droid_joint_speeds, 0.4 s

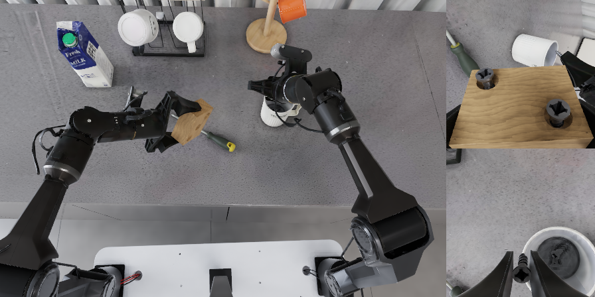R joints 19 104 -94 2 55 23, 438 -138 148, 49 20 -85, -2 -97 -24, 14. L joints -12 89 -71 -57 56 -21, 343 71 176, 29 -77 -57, 42 -43 80, 88. Camera 66 1 789, 33 -2 -94, -3 -100 1

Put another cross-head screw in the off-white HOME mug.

[-0.06, 0.05, -0.12, -0.04, 0.16, -0.01, 0.90, 0.00, 0.00, 0.00, 0.00, 0.00, 0.00, 0.53]
